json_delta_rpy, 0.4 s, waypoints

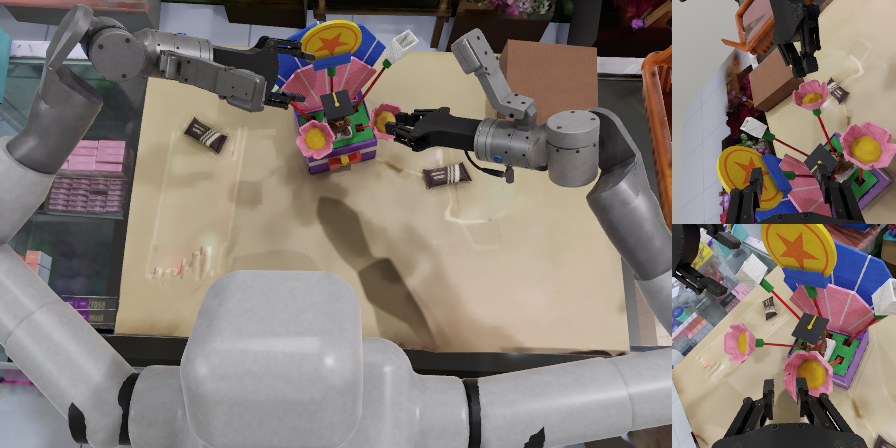R 404 -121 275, 39 77 -50, 72 -59 -36, 21. L 451 19 321, 18 -84 -51, -73 23 -64, 52. Camera 2 -45 1040, 31 1 -95, 2 -100 -1

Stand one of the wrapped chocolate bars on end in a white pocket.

{"right": {"rotation": {"roll": 0.1, "pitch": 0.1, "yaw": -0.1}, "grip": 0.30}, "left": {"position": {"x": -19.9, "y": 96.1, "z": -51.8}, "rotation": {"roll": 26.8, "pitch": -12.1, "yaw": -9.2}}}
